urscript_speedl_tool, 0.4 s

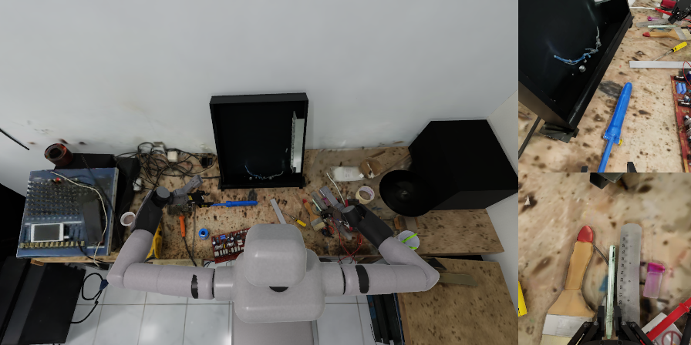R 312 1310 504, -24 88 40, 85 0 52, 10. L -268 1215 538, 63 72 30, 43 0 -90, 49. Camera 1345, -1 87 49, 100 2 0

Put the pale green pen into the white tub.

speedl(in_tool([-0.002, -0.004, 0.016, 0.01, 0.02, 0.02]), a=5) # right
rq_move(217) # right
speedl(in_tool([0.000, 0.000, 0.000, 0.00, 0.00, 0.00]), a=5) # left
rq_move(74) # left
